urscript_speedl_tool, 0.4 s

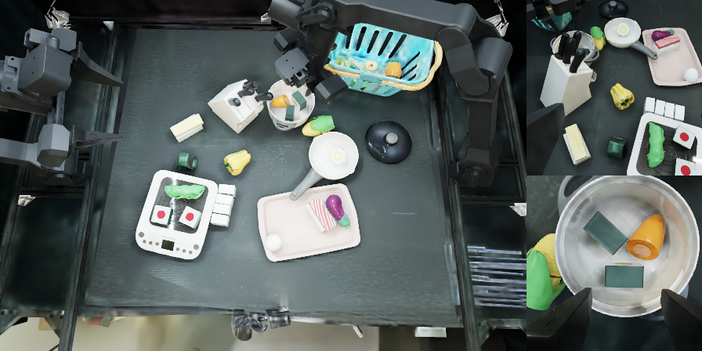R 91 666 399, -12 99 -10, -57 1 82, 44. L -225 452 228, 76 64 7, 9 0 -100, 86. Camera 767, 0 96 27, 100 0 0

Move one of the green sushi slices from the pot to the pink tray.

speedl(in_tool([-0.009, 0.000, 0.102, 0.01, 0.03, 0.03]), a=5) # right
rq_move(118) # right
speedl(in_tool([0.000, 0.000, 0.000, 0.00, 0.00, 0.00]), a=5) # left
rq_move(0) # left
